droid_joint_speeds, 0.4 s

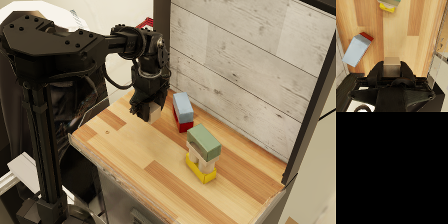R joints 18 10 23 1 58 -74, 284 95 81, -3 0 -100, -100 -2 3, 28. Camera -99 -299 677, 50 45 -74, 67 -74 0

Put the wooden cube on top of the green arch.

[-0.56, -0.32, -0.05, 0.00, 0.39, -0.16, 1.00]
